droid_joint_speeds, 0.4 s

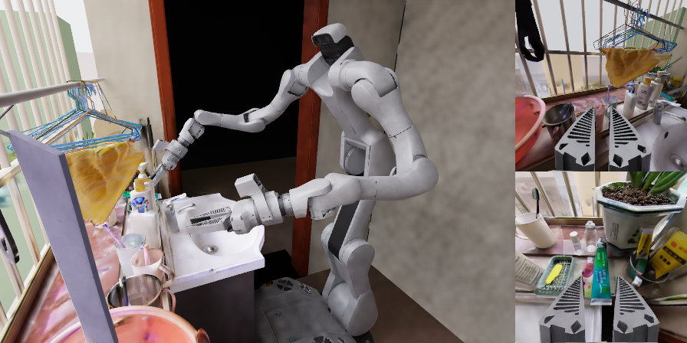R joints -31 -40 -7 -87 42 -60 1, 698 -389 116, 67 6 -74, 7 -100 -2, 77. L joints 76 28 -19 -121 -26 24 -28, 575 268 238, 87 -41 -28, -43 -90 0, 33. Base. Camera 633 923 620, -32 -88 -34, -94 34 0

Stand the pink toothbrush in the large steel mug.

[0.06, -0.01, -0.02, 0.07, -0.03, -0.02, 0.05, 0.35, 0.00, 0.00, 0.00, 0.00, 0.00, 0.00, 0.00, 0.72, 0.000, 0.000, 0.000]
